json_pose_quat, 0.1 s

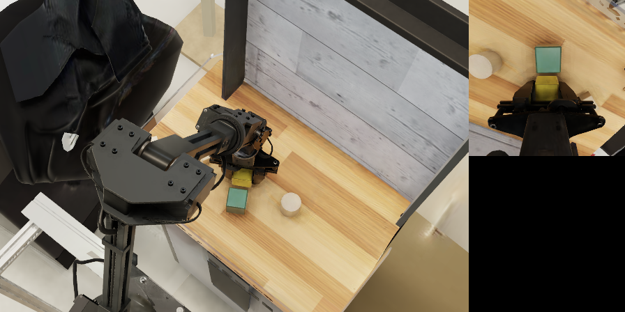R 289 20 25, 1 0 -100, -43 90 0, 30. Camera 11 -162 882, 31 22 -92, 58 -81 0
{"arm": {"position": [0.289, 0.020, 0.025], "rotation": [0.004, -0.221, 0.975, 0.000], "gripper": 0.030}}

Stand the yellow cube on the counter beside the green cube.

{"arm": {"position": [0.286, 0.021, 0.021], "rotation": [0.001, -0.225, 0.974, -0.001], "gripper": 0.000}}
